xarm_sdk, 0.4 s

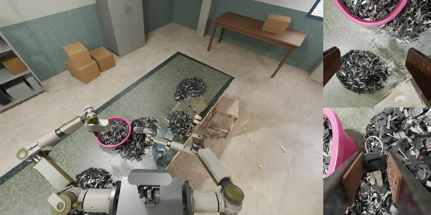R 631 173 98, 52 45 -72, 17 -89 -43, 29. L 415 374 372, 1 2 -100, -1 -100 -2, 84. Camera -97 -32 1324, 63 -1 -78, 1 -100 2
right.set_servo_cartesian([630.9, 173.3, 98.3, -149.4, -33.0, -6.7])
right.set_gripper_position(289)
left.set_servo_cartesian([415.5, 373.5, 371.6, -178.7, -0.7, -0.6])
left.set_gripper_position(850)

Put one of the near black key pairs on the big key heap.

right.set_servo_cartesian([631.2, 173.6, 94.2, -149.4, -32.9, -6.7])
right.set_gripper_position(119)
